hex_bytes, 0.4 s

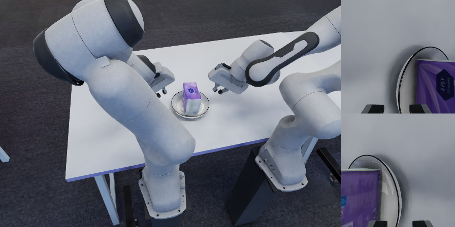R 222 737 803, -57 82 -8, 81 57 12, 22. L -41 730 774, 55 83 11, 82 -56 12, 22. Camera 827, 0 75 67, 100 0 0

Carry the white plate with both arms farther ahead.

7EF7FD8017FD7FB7ECB8F7F48017FE800800800B89
